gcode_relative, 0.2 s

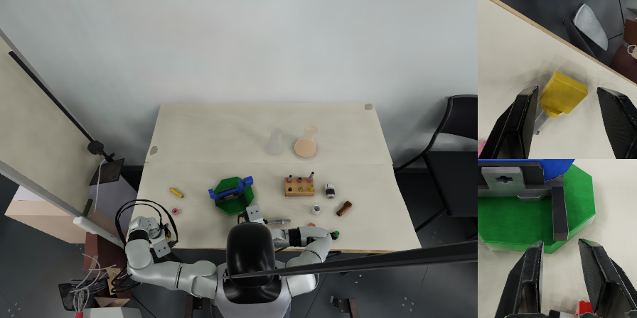R 280 -8 51, 83 25 -50, 29 -96 0, 27. L 188 344 16, 1 5 -100, -45 89 4, 47. Camera -96 17 1053, 53 1 -85, -3 -100 -3

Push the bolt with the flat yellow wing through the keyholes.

T1 G91 G1 X0.0 Y0.0 Z0.0 A0.0 B0.0 C0.0 S28.2
T2 G91 G1 X0.2 Y-0.1 Z0.2 A0.0 B0.0 C0.0 S48.4
